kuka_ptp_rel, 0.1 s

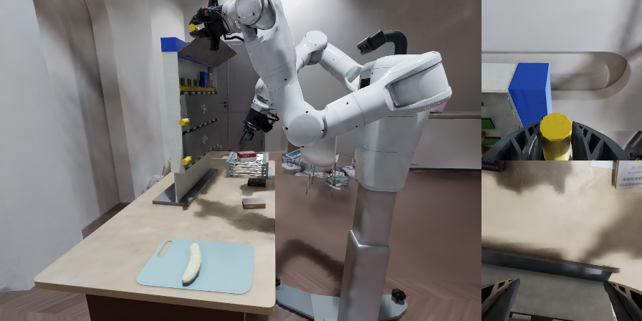R joints 41 -66 -52 -106 -16 -17 39, 495 -102 234, 44 1 -90, -15 99 -7, 66. L joints 25 -91 -94 -95 -118 14 74, 610 90 636, 87 -50 -1, 1 0 100, 20. Camera 317 903 447, 17 -95 -27, -98 -17 0

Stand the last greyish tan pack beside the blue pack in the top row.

R: PTP_REL {A1 -1.19, A2 -1.15, A3 0.45, A4 0.98, A5 1.29, A6 -0.45, A7 0.27}
R: GRIP(65.9)
L: GRIP(15.7)
